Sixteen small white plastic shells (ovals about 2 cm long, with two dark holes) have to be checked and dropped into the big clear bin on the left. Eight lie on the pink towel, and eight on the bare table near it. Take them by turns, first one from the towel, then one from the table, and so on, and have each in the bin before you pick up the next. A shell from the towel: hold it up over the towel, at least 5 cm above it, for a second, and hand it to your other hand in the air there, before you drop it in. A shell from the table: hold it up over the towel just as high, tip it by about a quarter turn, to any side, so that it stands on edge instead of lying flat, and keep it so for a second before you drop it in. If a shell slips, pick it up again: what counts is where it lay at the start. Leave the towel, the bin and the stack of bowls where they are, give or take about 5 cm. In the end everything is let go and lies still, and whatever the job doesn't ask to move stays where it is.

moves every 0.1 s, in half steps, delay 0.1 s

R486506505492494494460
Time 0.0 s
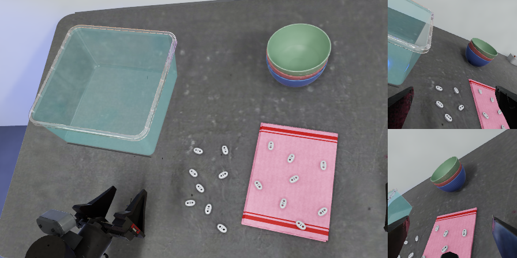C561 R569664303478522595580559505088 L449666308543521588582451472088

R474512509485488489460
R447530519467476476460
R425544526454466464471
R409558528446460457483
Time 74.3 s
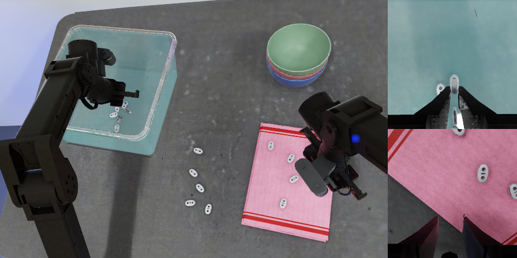C561 R544700322499600500452499588025 L425701383508593536597500477019

R508504494 L499466480498500500506
R508504494 L516428451
R506504494 L531398428496500500500
R506504494 L554390407494500498500
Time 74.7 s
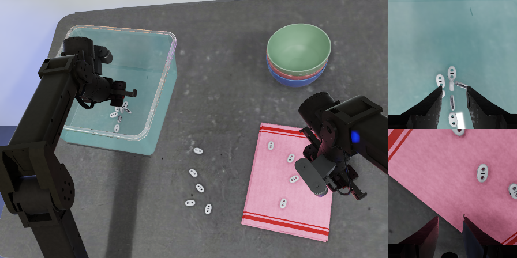C561 R544700322499600500452499588025 L427689377508593537597501477025

R506504494 L565400395492500498500
R508504494 L575412386492500498500
R508504494 L579418384492498498500
R506504494 L584444380488498499500
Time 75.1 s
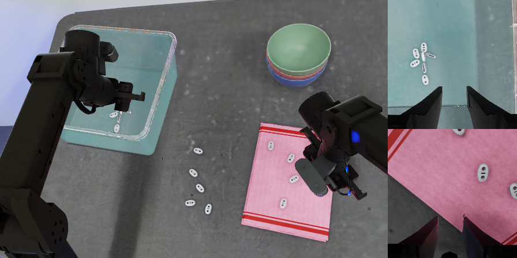C561 R544700322499600500452499588025 L441670358509593535597500475025

R506504494 L588468374484498499500
R506504494 L588518378478498503500
R504504496 L587552382474496507500
R502504496 L579584394473496511500
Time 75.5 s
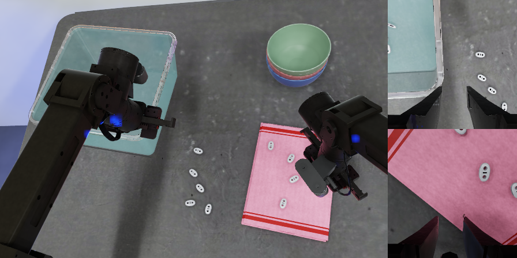C561 R545700322500600500452500588025 L460671336508597524596498473025

L573594402473494511500
L572596411476494509500
L572600415476496509500
L557594431480496507500
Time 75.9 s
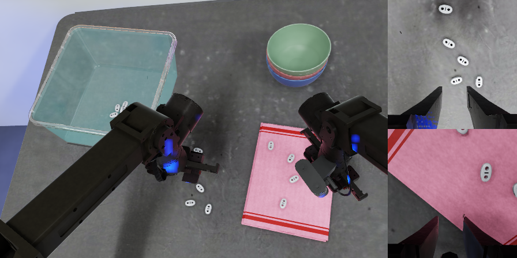C561 R545700322500600499452501588025 L476692316501600505596501472025

L543588444484494505500
L523562469492494502500
L511544481496496500500
L500520494
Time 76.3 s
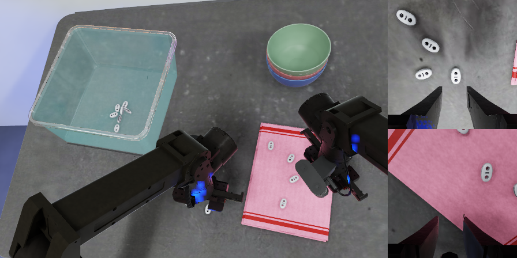C561 R545700322500600499452501588025 L481704310500600501597500474025

L498508494
L496502496
L496500494
L494500494
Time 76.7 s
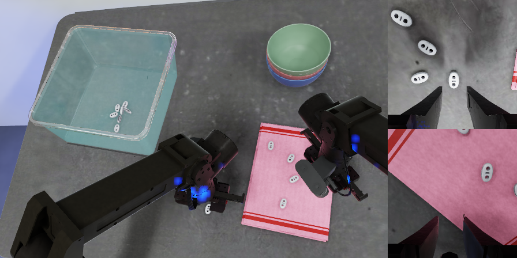C561 R545700322500600499452501588025 L481704310500600501597500474025

L494500494
L494500494
L494500494
L494500494
L496500494
L496500496
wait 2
L498514498
L498526500
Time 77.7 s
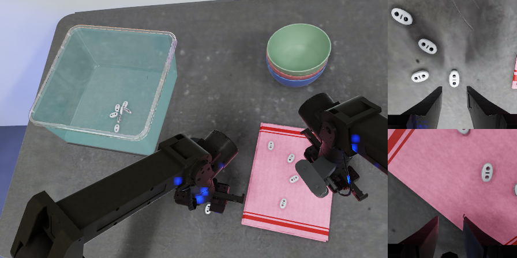C561 R545700322500600499452501588025 L481705310500600500597500474025

L502534502
L502536504
L502526502
L502518502
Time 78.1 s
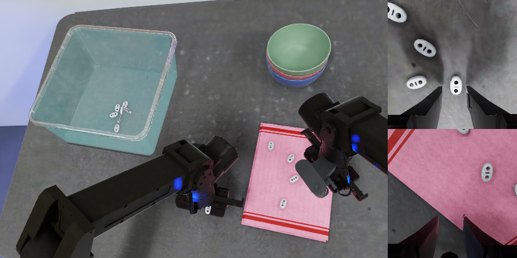C561 R545700322500600499452501588025 L480711310499600500597501475025

L502508502500500500475
L502504502500500500475
L500500502500500500487
L500500502500500500489
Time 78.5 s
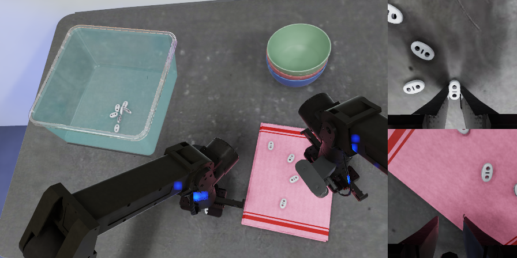C561 R545700322500600499452501588025 L481712310499600500597501475011

L506484504500498494489
L512468503502498490489
L539450514506492460490
L563440525511486435490
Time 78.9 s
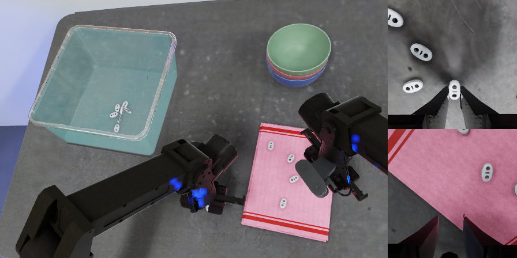C561 R545700322500600499452501588025 L483707311508600501597492477011

L584436540516482415490
L594434548520484409490
L594430550522488407490
L592422550524490409490
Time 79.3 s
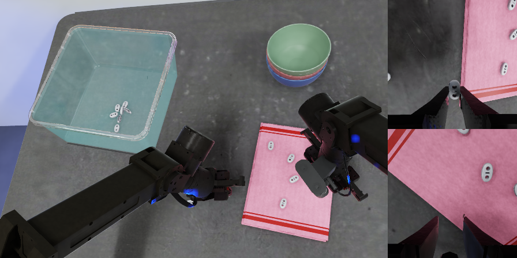C561 R545700322500600499452501588025 L497697317557581513582445484011

L586420548520490413490
L582418546518490417490
L574422543514492423490
L570426539515496427490
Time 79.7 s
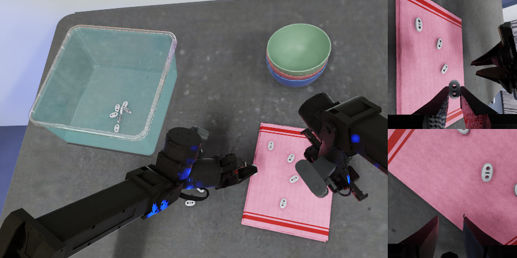C561 R545700322500600499452501588025 L513685326589538525543411483011

L558432531513498439490
L545438524512500447490
L529452515510500463490
L518464507509502476490
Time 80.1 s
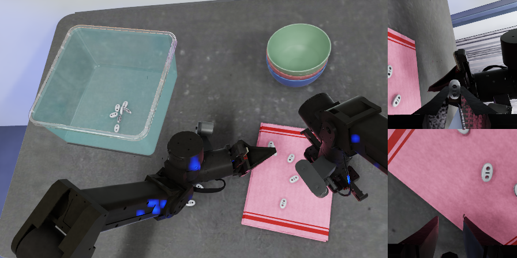C561 R545700322500600499452501588025 L520679330595513527519404480011

L510476504507502486490
L506486500506502492490
L504492498
L502492498
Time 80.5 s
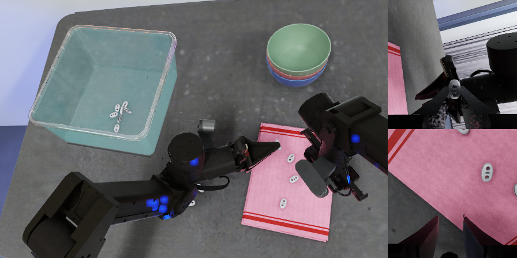C561 R545700322500600499452501588025 L521676331596507527513403478011

L502494498
L502494498
L502494498
L502494498
L502494498
L502496498
